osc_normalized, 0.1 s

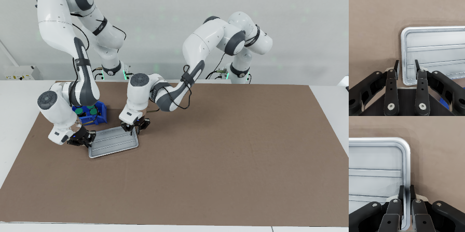R 576 -426 25, -3 8 -100, 29 -95 -8, 10. L 511 -211 36, 6 -20 -98, 28 -94 21, 34. Camera 1034 -24 881, -60 1 -80, 0 100 1

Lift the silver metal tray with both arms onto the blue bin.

[0.000, 0.000, 0.000, 0.000, 0.000, 0.000, 1.00, 0.000, 0.000, -0.021, 0.000, 0.000, 0.000, 0.23]
